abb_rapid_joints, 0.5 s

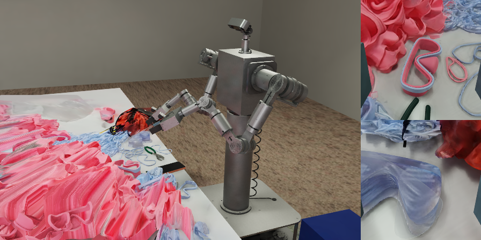R joints 114 -94 40 99 -34 -107 -110, 424 -349 143, 62 -41 -67, -56 -83 0, 64. L joints -113 -99 151 -109 15 79 -32, 514 73 258, 73 -44 -53, -52 -86 -1, 59. Camera 938 1617 883, -32 -88 -34, -94 34 0
T_ROB_R: MoveAbsJ [113.7,-94.3,39.8,98.7,-34.2,-107.4,-110.0], vmax, fine, tool0;
T_ROB_R: g_MoveTo 63.8;
T_ROB_L: MoveAbsJ [-113.4,-98.7,150.8,-109.3,14.8,78.6,-32.3], vmax, fine, tool0;
T_ROB_L: g_MoveTo 59.2;

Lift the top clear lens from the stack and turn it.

T_ROB_R: MoveAbsJ [111.8,-91.7,40.5,91.1,-32.7,-97.8,-104.4], vmax, fine, tool0;
T_ROB_R: g_MoveTo 64.6;
T_ROB_L: MoveAbsJ [-113.6,-98.8,151.1,-109.5,15.0,79.0,-32.2], vmax, fine, tool0;
T_ROB_L: g_MoveTo 60.1;
